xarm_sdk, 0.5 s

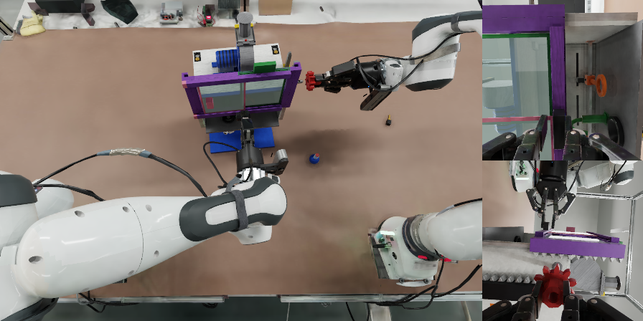R 428 -203 326, -11 99 -1, -10 0 99, 24. L 324 16 290, 99 10 -4, -4 -1 -100, 21. Camera -51 23 935, 35 0 -94, 0 -100 -1
right.set_servo_cartesian([428.3, -202.6, 326.1, 90.4, 5.8, -173.6])
right.set_gripper_position(239)
left.set_servo_cartesian([324.2, 16.4, 289.8, -92.4, -0.1, -84.2])
left.set_gripper_position(210)

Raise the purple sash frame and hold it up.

right.set_servo_cartesian([428.4, -202.6, 325.9, 90.4, 5.9, -173.5])
right.set_gripper_position(1)
left.set_servo_cartesian([322.1, 18.3, 323.9, -89.8, 0.2, -83.8])
left.set_gripper_position(203)
